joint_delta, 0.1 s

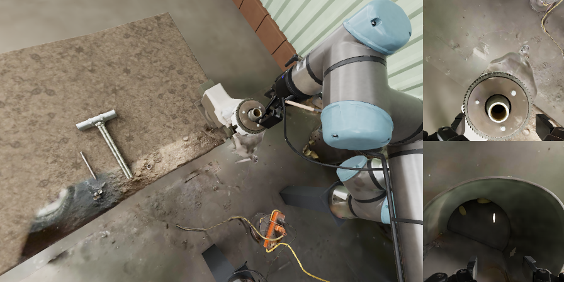R joints 4 -74 123 -140 -90 -7, 166 -773 401, 0 0 -100, 98 19 0, 60. L joints 49 -73 77 -94 -90 -76, 551 3 674, 0 0 -100, -58 82 0, 88. Camera 525 341 1128, 4 -32 -95, -51 -82 26

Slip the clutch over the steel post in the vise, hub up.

done
